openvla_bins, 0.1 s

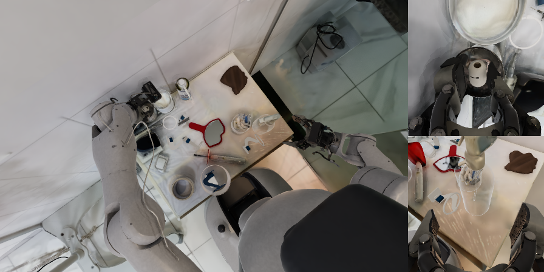R 319 -26 870, -89 -30 35, 35 -93 11, 101. L -230 -106 897, 17 -26 95, 61 78 10, 24. Camera 995, 0 -11 -99

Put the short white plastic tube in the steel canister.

128 128 128 128 128 128 211 128 128 130 128 128 128 25
